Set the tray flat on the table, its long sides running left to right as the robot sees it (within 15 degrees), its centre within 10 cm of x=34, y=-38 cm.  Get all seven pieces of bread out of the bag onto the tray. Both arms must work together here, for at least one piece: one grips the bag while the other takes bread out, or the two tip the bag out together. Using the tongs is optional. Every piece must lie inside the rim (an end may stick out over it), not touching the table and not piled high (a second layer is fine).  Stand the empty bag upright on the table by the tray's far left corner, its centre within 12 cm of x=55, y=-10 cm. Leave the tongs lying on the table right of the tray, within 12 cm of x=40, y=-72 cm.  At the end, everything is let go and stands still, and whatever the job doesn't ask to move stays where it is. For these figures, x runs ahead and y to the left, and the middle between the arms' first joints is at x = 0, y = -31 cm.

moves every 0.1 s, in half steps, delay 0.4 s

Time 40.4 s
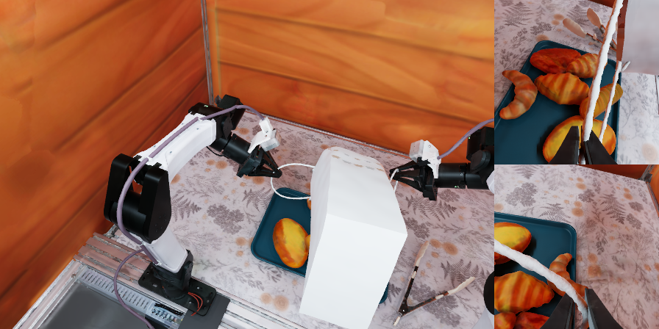C548 R590649377423547543537478590008 L524651377585547475483479404004

R497468497520496496493 L495490498506500493497
R497468497520496496529 L495490498506500493497
R497468497520496496529 L495492498506500493497
R496470495516498497521 L497490497509502492497
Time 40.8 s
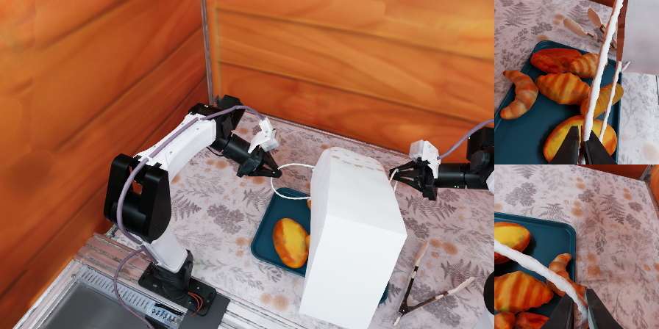C548 R590649377423547543537478590008 L524651377585546475483480404004

R486480489 L511482491520512487497
R486498489494498507500 L513476490524514485497
R488512492488498507500 L512476493524512485497
R489516494488500507500 L512480497522512486497
R491514495488500507500 L511486500517510488497
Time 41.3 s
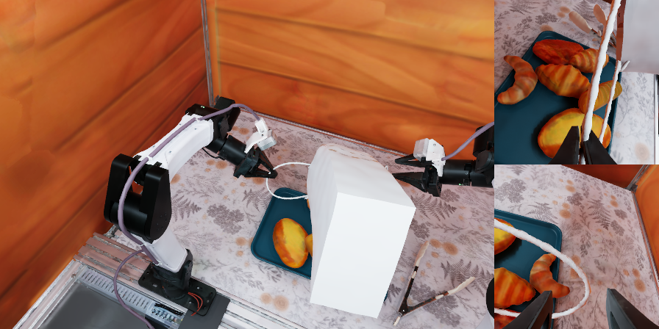C548 R592644378425545549534463586036 L521653378585548477491471405004

R514506483488502507500 L501490502518504486497
R537490471492502506500 L491488500519500483497
R548494455485514506505 L480486498527496477497
R557500445483528505505 L472480501535492471497
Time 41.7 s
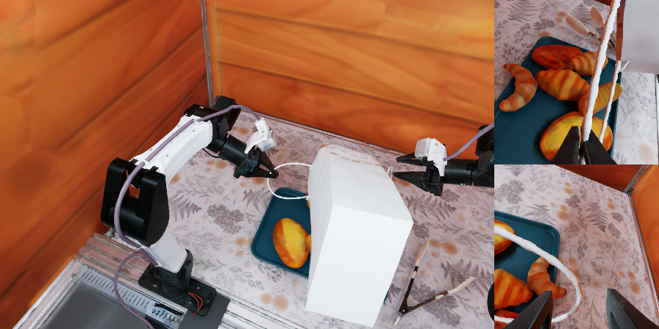C548 R592644377425545548534465587036 L522650377586546477486479403004

R538510442478536505505 L470478507540490467497
R523510442477542503500 L473478508541492464497
R522512460478548499500 L477474512544494466497
R529520472477552497500 L478474514544494466497
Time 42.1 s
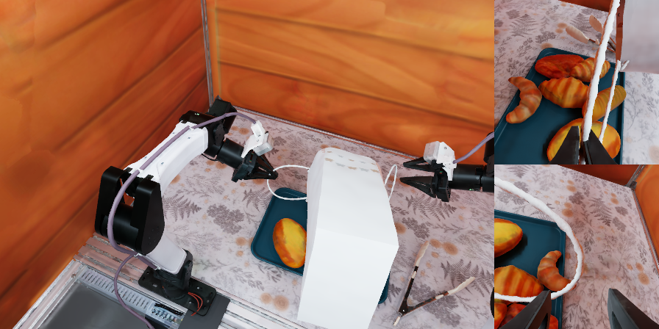C548 R596645374425545549539471587039 L521650375589541481484489402004

R533526481475556498500 L480468513546494467497
R536530482474556496500 L479464511546492467497
R534528483476558495500 L481454511545490469497
R534528483476558495500 L480446509544488470497
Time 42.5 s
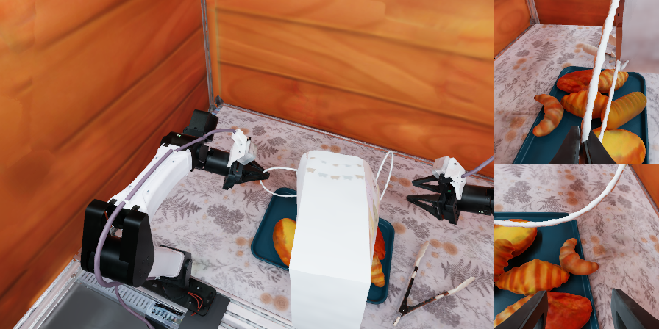C548 R597648361433549555557486581042 L515647374596527493489515402004

R533528481476558495500 L484434507545486474497
R530526483477558497500 L484428507546484475497
R530528483477558497505 L486420508547480477497
R531528480478558494505 L484418509545478478497
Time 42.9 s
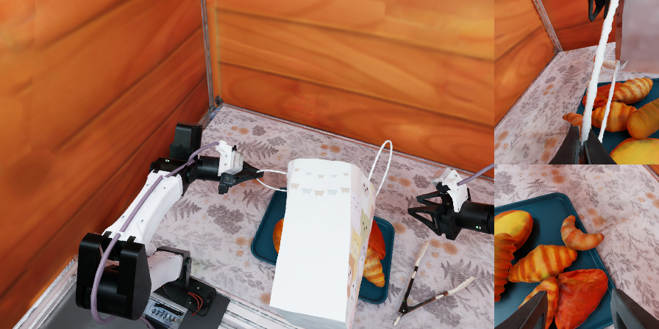C548 R599653356445557561573498568042 L512644373599513500495536407004

R531528482478558494500 L486412508545474478497
R532528479478558494500 L486410513545470478497
R532528479478560494500 L488416516540470481497
R533528477476560495500 L489422525533468481497
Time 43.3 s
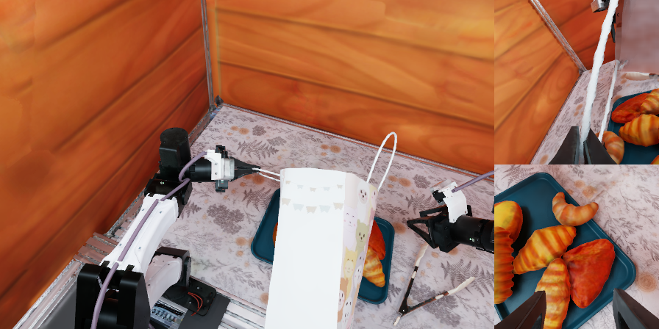C548 R600659350459566563587508549045 L510636370600500504503558419004

R534530472476562495500 L489432531523470483497
R534532468473562494500 L490436533520472485497
R531536462472562495505 L487448530510470489497
R533534461472562495505 L485462526500470491497
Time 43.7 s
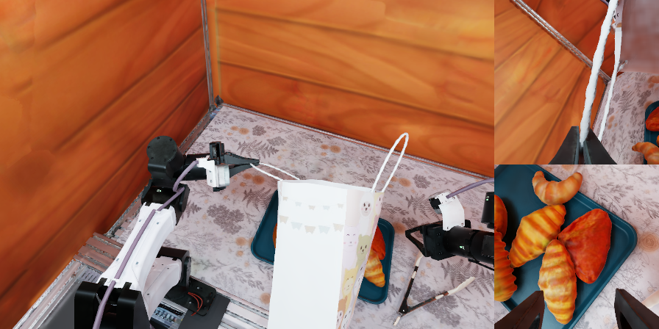C548 R600664345474575561596514524047 L509625365599491505510577438004

R534536459472562495500 L480482520482464499497
R534536459472562495500 L474498516469458505497
R534534457473562492500 L471508519457454512497
R533534455473562492500 L470524526448452516497
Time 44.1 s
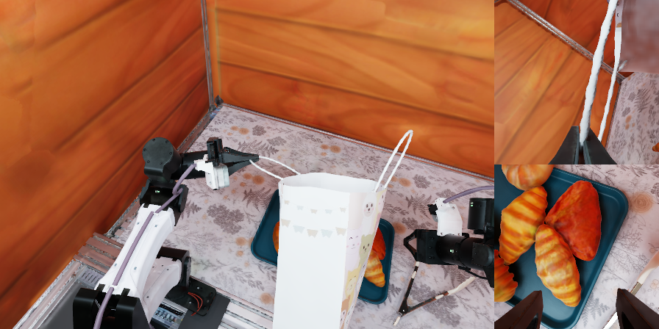C548 R601670340486583555598518498051 L508621364599489507513583445004

R533536455473562492500 L474536535442452521497
R533538455470562491500 L473546534441452526497
R532540453468560492500 L476546530444454531497
R532540453468560492500 L475546528445456535497
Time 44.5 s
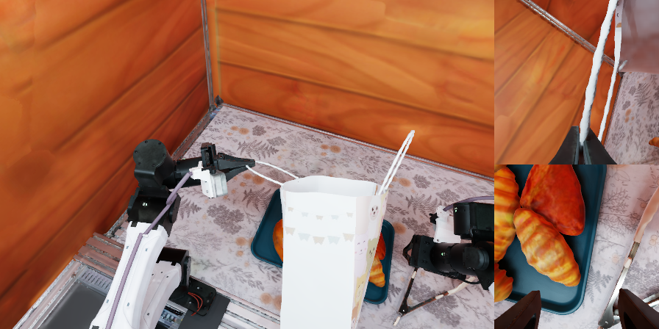C548 R601674335495589545595518475051 L506619359599493515514580442004

R531540451467558490505 L480548533444460537497
R528538450467558490505 L478550536445460539497
R527536453469552489500 L481546537450460541497
R528532455473548488500 L482538538454460544497
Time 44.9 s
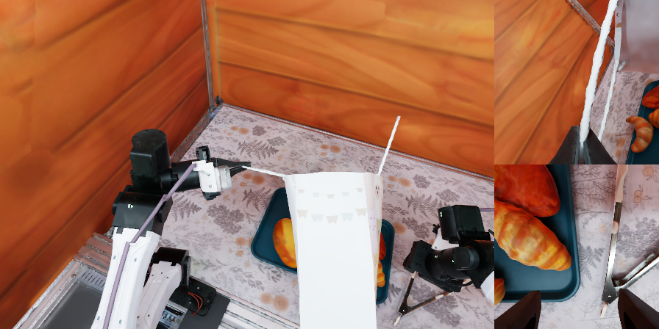C548 R602680329503595531584514447051 L504620358595510530515568428004

R527520466481534486500 L482532543456458545497
R526512475485522487500 L480528550458456544497
R525506482489512485500 L483530556461456545497
R524504485491508484500 L483528556463458545497
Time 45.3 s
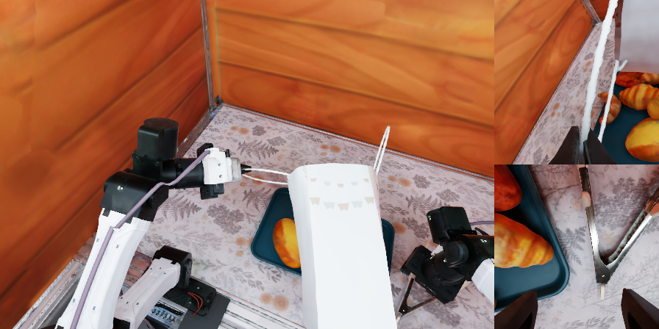C548 R602684324506598518571508430055 L505624358590530531511554417004

R525504487491506484500 L485524555466462541497
R525504487493504484500 L485520550472466536497
R521502489494502485500 L486516543479472531497
R518500492495502489500 L486512532486476523497
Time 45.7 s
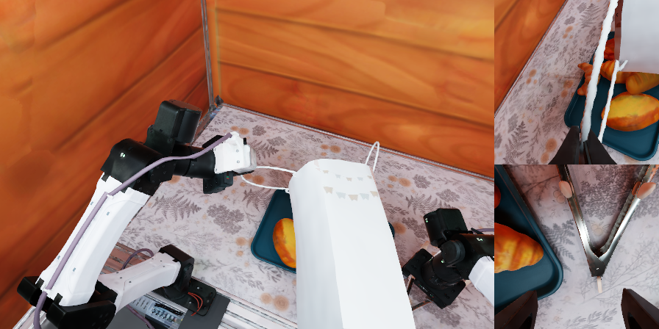C548 R603686322507599513563506423055 L506627361577556529508537407004

R513500494497500493500 L487508530489478520497
R507500497 L489506529491480519497
L493502534489482520497
L493504534490484517497
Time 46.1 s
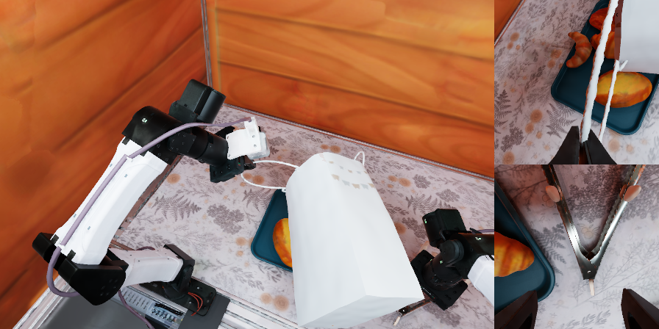C548 R605686321512599510562501422055 L507630366565572525510525404004

L491506528495484513497
L487502521500486511497
L488498518501486508497
L490496522503486507497
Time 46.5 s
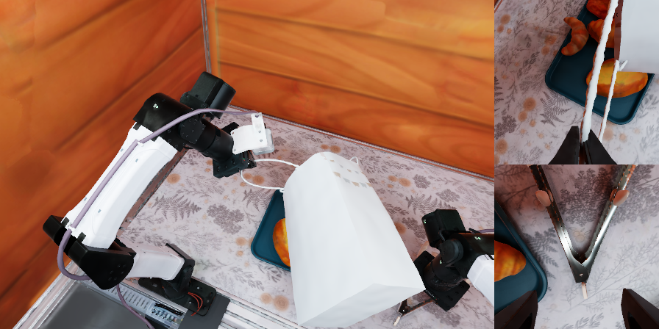C548 R606687320514599509562498421055 L507631368559577522510519402004

L490496522502486505497
L494498520504488505497
L495500513502492504497
L498500510
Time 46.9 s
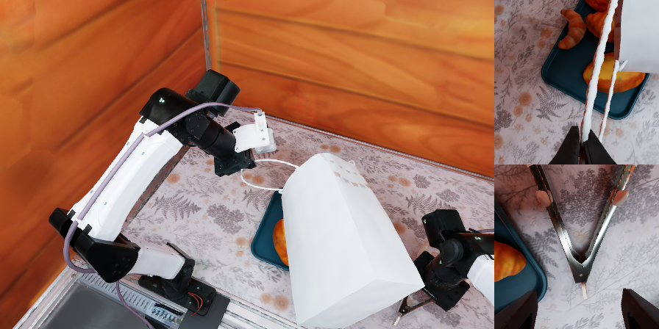C548 R606687320514599509562498421055 L507632368557579521511518402004

L500498504
hold
hold
hold
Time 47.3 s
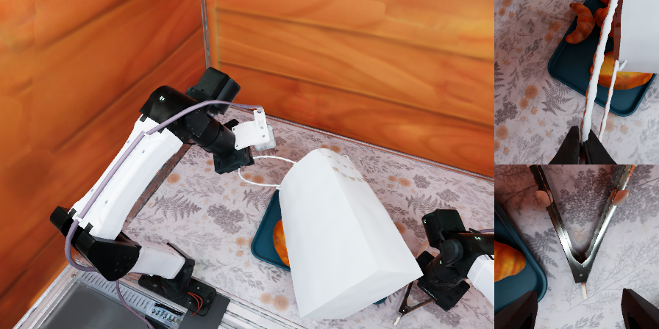C548 R606687320514599509562498421055 L506632371554580525516519403004

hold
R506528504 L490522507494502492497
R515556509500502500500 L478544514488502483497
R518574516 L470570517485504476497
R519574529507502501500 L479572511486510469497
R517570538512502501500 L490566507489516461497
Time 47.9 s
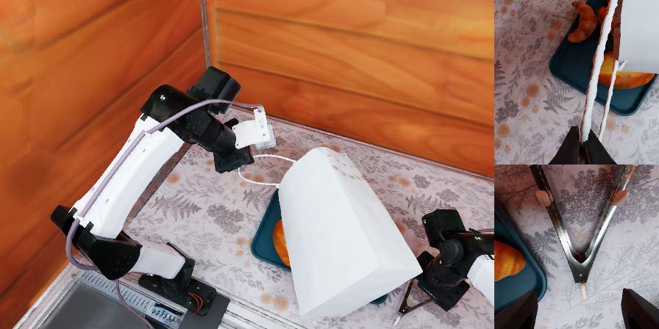C548 R606687320514599509562498422055 L505632371554580525517519403004

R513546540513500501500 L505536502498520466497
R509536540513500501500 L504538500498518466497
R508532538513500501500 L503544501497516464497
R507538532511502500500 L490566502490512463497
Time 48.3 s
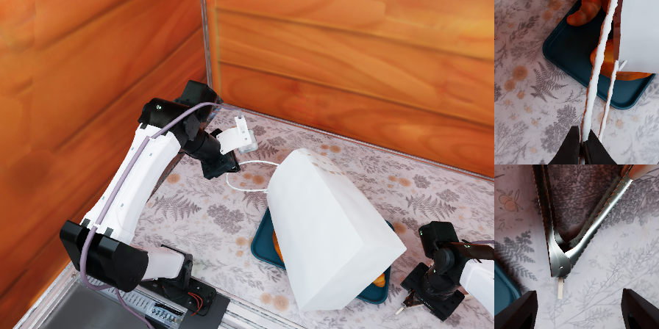C548 R609700317514599503561494421055 L497646375558579519526504403004

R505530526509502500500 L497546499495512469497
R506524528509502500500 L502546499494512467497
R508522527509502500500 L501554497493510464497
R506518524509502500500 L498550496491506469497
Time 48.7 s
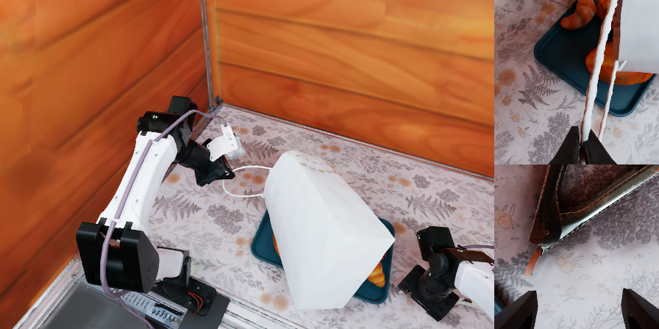C548 R610706319514599505562495421055 L493655377568572514525495403004

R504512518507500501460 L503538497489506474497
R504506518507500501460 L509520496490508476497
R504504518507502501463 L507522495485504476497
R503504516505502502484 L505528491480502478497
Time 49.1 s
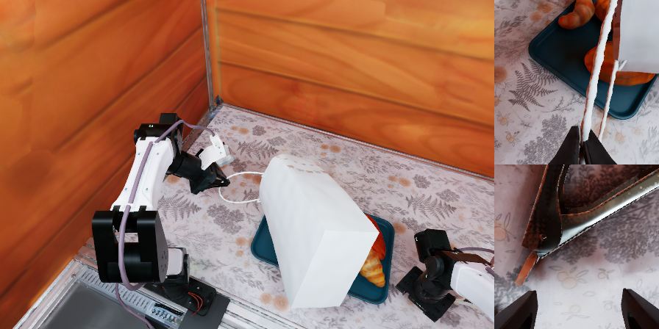C548 R610709320515599506562496421055 L491663379574566511524489403004

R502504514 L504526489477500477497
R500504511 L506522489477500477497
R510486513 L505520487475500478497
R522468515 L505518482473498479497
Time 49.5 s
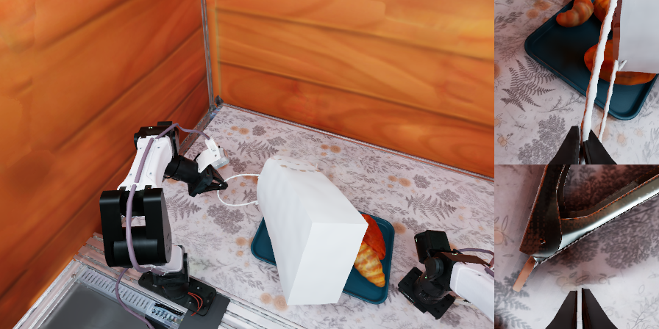C548 R610709321515599507562496421002 L490668381578562507522484404004

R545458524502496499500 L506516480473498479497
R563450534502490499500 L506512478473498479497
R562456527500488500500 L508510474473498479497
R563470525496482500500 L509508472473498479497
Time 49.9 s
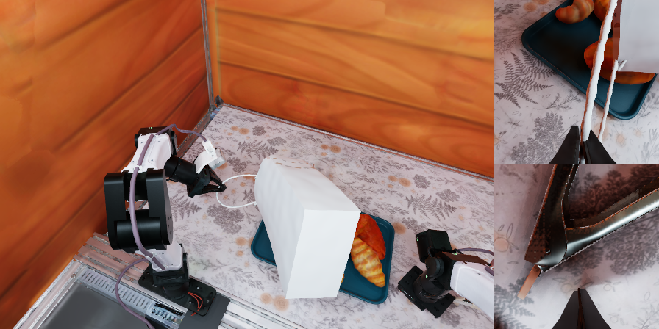C548 R612710322514599508561498420000 L488672383580560503522475406004

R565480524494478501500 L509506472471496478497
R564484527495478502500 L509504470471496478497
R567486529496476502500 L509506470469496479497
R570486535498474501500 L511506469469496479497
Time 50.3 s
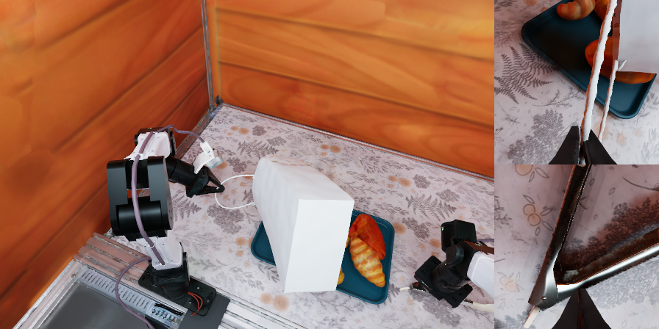C548 R623704327515598512561500421000 L487675384582558501522470407004

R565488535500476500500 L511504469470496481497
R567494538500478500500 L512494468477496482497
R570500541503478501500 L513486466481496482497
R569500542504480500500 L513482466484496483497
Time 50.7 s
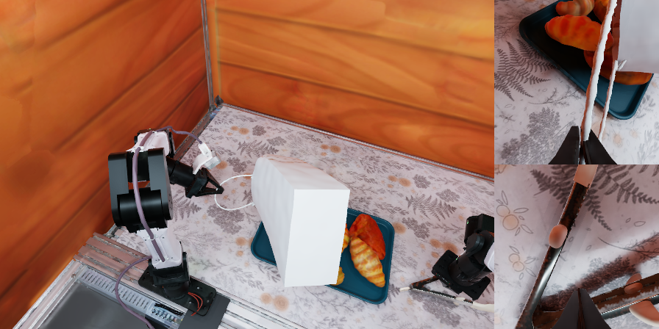C548 R633704331513599510566499425000 L487677384583555498522464410004

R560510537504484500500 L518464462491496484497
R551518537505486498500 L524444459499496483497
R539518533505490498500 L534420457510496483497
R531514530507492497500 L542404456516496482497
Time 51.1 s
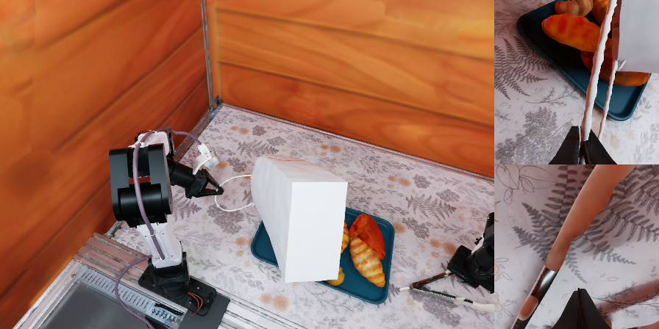C548 R646706334511599508572498431000 L487678384585553497522460411004

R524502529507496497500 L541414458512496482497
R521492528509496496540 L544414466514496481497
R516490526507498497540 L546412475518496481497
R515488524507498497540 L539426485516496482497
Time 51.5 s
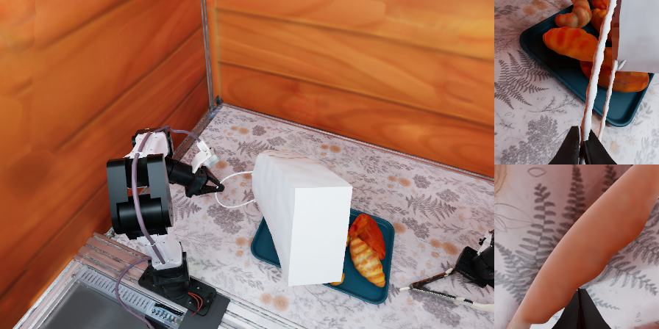C548 R650711336509599508575498434000 L488672383585553503523469408004

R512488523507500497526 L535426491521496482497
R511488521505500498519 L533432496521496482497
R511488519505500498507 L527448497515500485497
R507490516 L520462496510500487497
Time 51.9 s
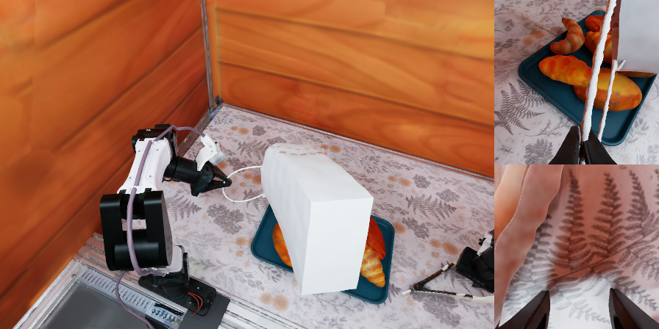C548 R651712337510599509576498435046 L494658379586549511522483404004

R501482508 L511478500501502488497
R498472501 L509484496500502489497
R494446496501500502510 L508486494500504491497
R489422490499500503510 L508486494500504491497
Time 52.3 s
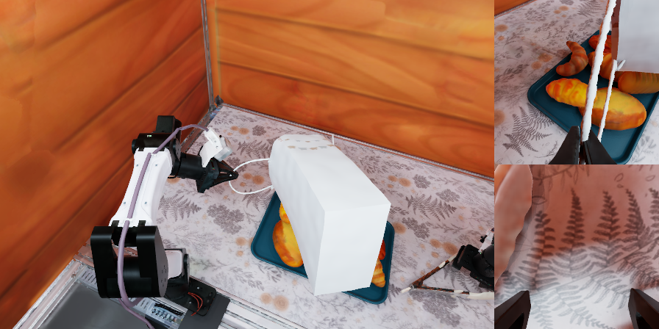C548 R653711339511599511576499435065 L497652379587546517525490404004

R487422486498500501506 L508488492501504493497
R485418480498500501508 L507490495501504493497
R481426476496500502508 L505494496
R480432474 L501496497
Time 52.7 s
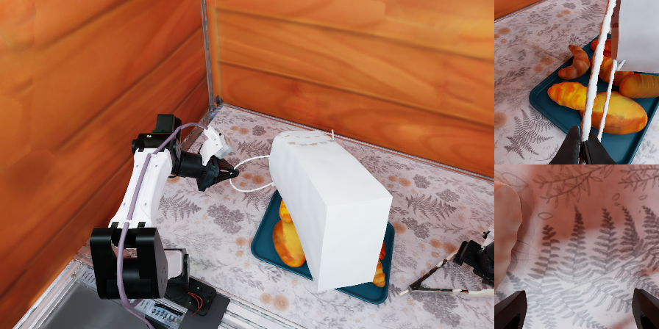C548 R654707341511599512576499435074 L498651379588544518525489404004

R481438476
R483448477
R484454479
R485458480
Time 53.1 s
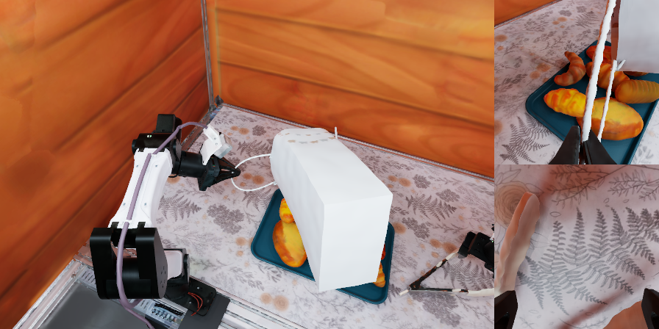C548 R654697341512598513576500435082 L499650379590541516523488403004

R486456482
R486456484
R486456484
R488456483
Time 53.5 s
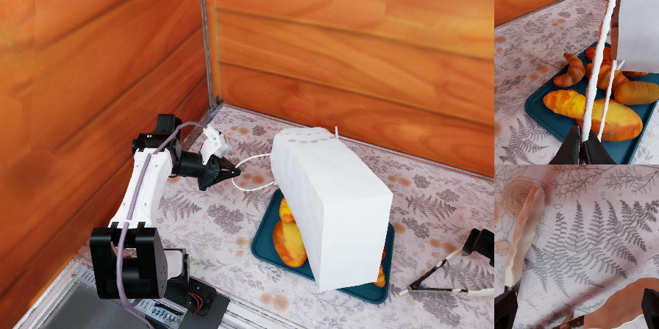C548 R653693340511599512576499435082 L499650379590541516523488403004

R486460484
R489466485
R489472485
R490474487
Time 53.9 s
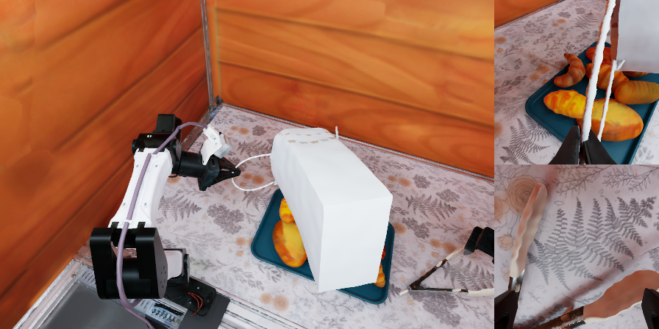C548 R653690339511599512576499435082 L499650379590541516522489403004

R490474487
R491474489
R492476491
R495486493
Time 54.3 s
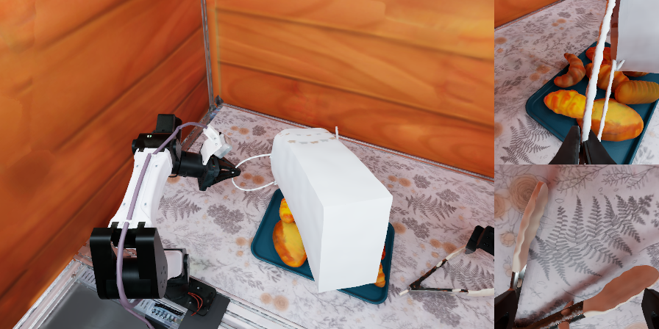C548 R653689339510599511576499435082 L499650379590541516522489403004

R497496497
R499502498
hold
hold
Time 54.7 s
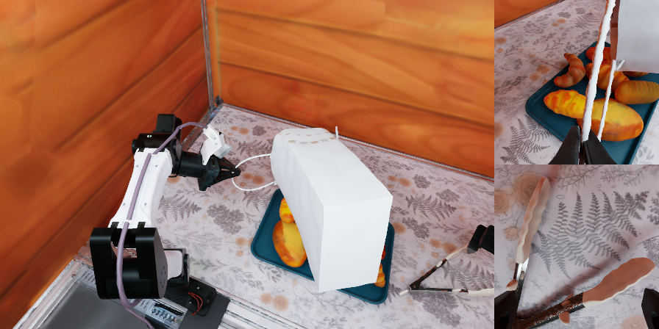C548 R652685338511599512576500435082 L499650379590541516522489403004

hold
hold
hold
hold
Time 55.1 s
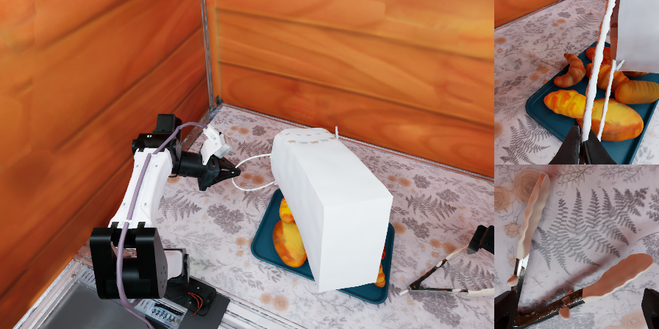C548 R651685337511599512576500435082 L499650379590541516522489403004

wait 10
L507500512504508500497
L512498523509516500497
L520496541518528501497
L526494550525536498497
R488504499501506497500 L521478554535534496497
R476504495502512495500 L512460553542530492497
R458506490505522491500 L499440548545522489497
R445504485508528488500 L489432544545514487497
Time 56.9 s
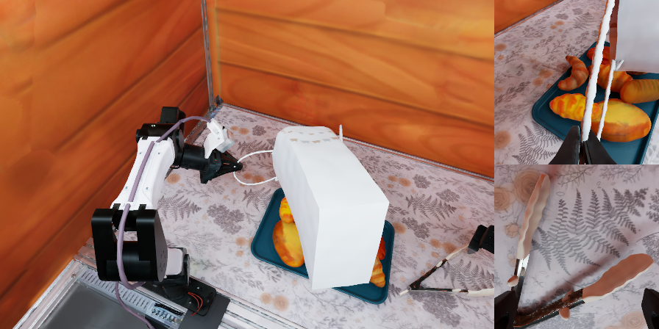C548 R651685337511599512576500435082 L501649385590542510513496401004

R459496485510528487500 L488450527530508489497
R464492487511532484500 L482452528528504490497
R464498487510536483500 L477448532530500489497
R468502486506530484500 L481456530524500490497
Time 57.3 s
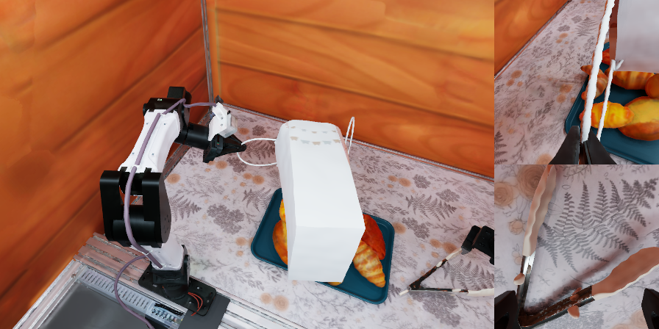C548 R645687337512599511573499432082 L502641395592539509500522402004

R465500485508532483500 L478454536526498489497
R466498482510536483500 L480450544532498488497
R472500482509532485500 L483460540526496491497
R470500481508534483500 L484456553534496492497
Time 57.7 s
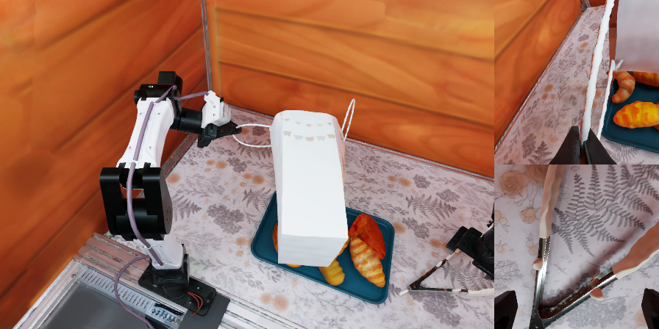C548 R637687336518598513565498424082 L498632400592535517502540408004

R467500480509538481500 L487454565538496492497
R470502481508532483500 L488460558531498491497
R471500478508534483500 L488462568534498492497
R472500475510538483500 L491462580536496493497
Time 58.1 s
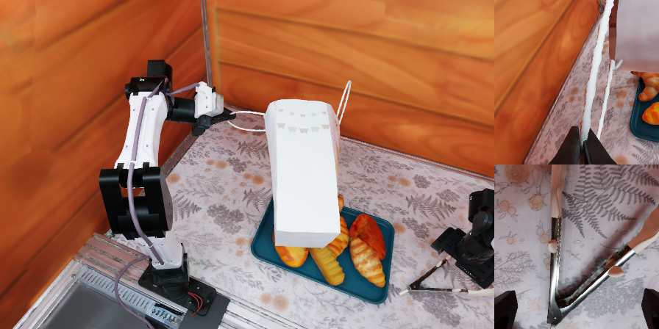C548 R632687336524596513557497418082 L495626404593531522504551414004

R475504474506532484500 L492468571532496493497
R472504471506534484495 L493468579534496494497
R474502466505538482495 L496472587539498494497
R475504463504534483500 L498480584533498494497
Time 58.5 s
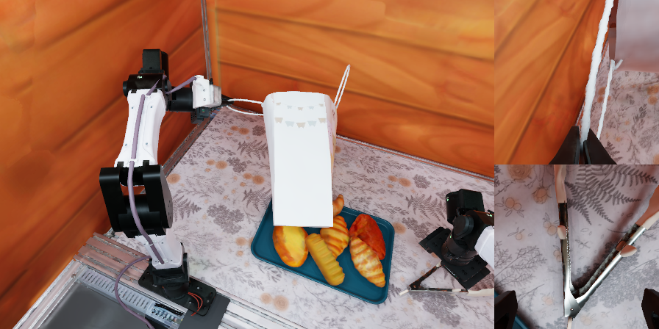C548 R624687336532594513545497411082 L494620413592524530506567426004

R480506459500532485500 L503482591535500496497
R490508456497530484500 L506480593538500497497
R490508456497528484500 L509480594540500498497
R498510460494520485500 L512482597542498497497
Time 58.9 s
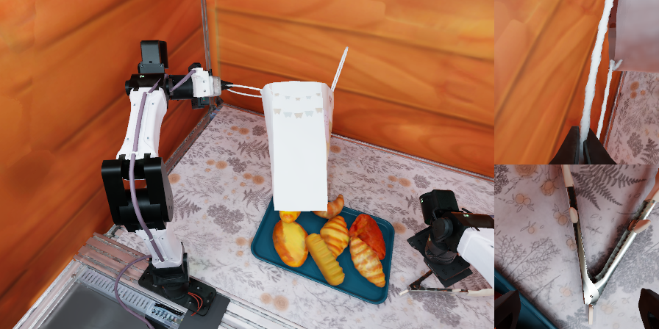C548 R617686337537592515535501406078 L493616424592517535509578439004

R510512463493516488500 L511484600543498499497
R517512464491512489500 L510484598543496499497
R516512467489508490500 L509490601545494498497
R515512465489506490500 L508496603545494498497
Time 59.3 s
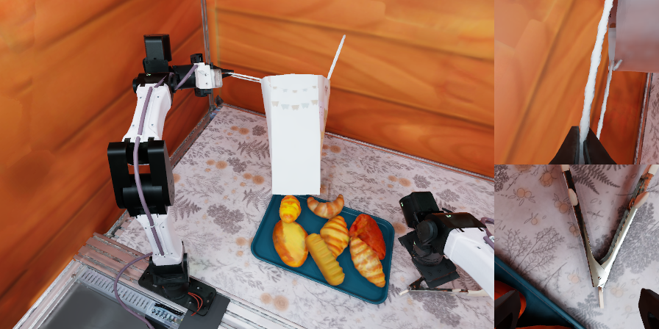C548 R612686335541590514525504403078 L494615437593510537510587452004

R515512465486504489500 L507498595542492497497
R513510470489502490500 L507506595547492497497
R509504481493502494500 L505516592549492498497
R504502489 L504512575542492497497
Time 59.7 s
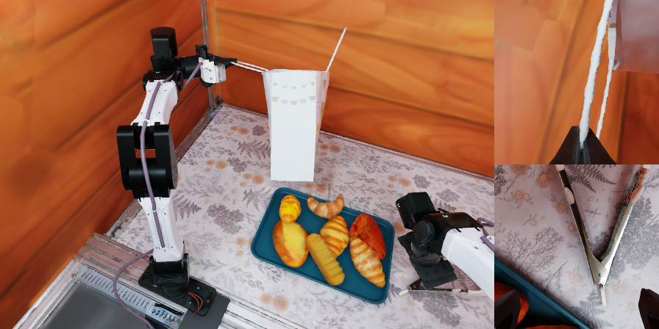C548 R613686335543589513522504402078 L496614450593502536509595469004

L502526558540494496497
L500532544540494496497
L500536539540494496497
L501536532531494495497
